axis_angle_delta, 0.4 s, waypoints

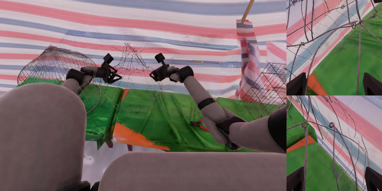R 685 -12 302, 67 55 -50, 66 -75 6, 66. L 641 215 319, 51 -72 -48, -84 -53 -9, 64. Base. Camera 64 62 735, 69 0 -72, 0 -100 1

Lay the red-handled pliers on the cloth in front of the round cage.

right position: 0.0 -0.1 -0.1; rotation: 0.14 0.77 -0.62 0.8; gripper: 6.8
left position: 0.0 0.0 -0.1; rotation: -0.67 -0.50 0.55 0.5; gripper: 6.6
